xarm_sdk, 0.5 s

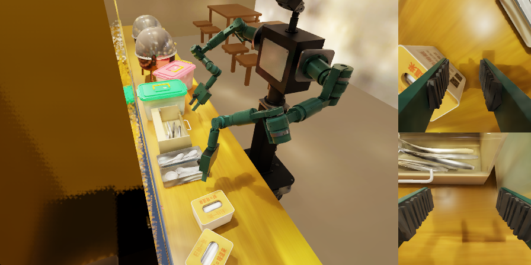R 438 -257 142, 61 -2 -79, -1 -100 1, 71. L 553 375 134, 20 16 -97, -60 -76 -25, 34. Camera 802 1058 1012, -23 -74 -63, -95 30 0
right.set_servo_cartesian([438.2, -257.2, 141.9, 179.1, -37.9, -0.3])
right.set_gripper_position(758)
left.set_servo_cartesian([553.2, 374.8, 134.0, -165.5, -3.4, -39.4])
left.set_gripper_position(364)

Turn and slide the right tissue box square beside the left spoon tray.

right.set_servo_cartesian([438.3, -257.2, 142.0, 179.1, -37.9, -0.3])
right.set_gripper_position(764)
left.set_servo_cartesian([559.4, 400.9, 145.6, -158.8, -1.9, -20.5])
left.set_gripper_position(363)
